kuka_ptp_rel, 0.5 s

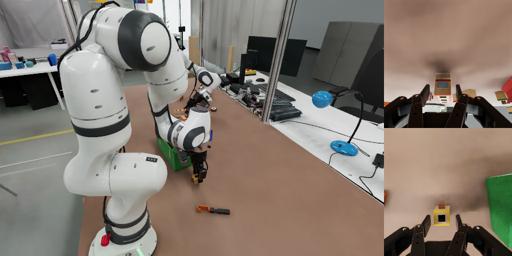R joints 70 0 -39 -163 -1 162 -147, 310 -345 41, 0 -1 -100, 3 100 -1, 56. L joints -31 55 15 -73 -16 81 -2, 486 322 39, -70 12 -71, -17 -99 0, 56. Camera 53 -936 716, 30 79 -53, 93 -36 0

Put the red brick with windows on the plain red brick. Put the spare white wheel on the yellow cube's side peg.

R: PTP_REL {A1 0.23, A2 0.20, A3 -0.20, A4 0.04, A5 0.63, A6 0.06, A7 -0.55}
R: GRIP(51.8)
L: PTP_REL {A1 0.00, A2 0.03, A3 0.00, A4 0.11, A5 0.00, A6 0.00, A7 0.00}
L: GRIP(51.5)
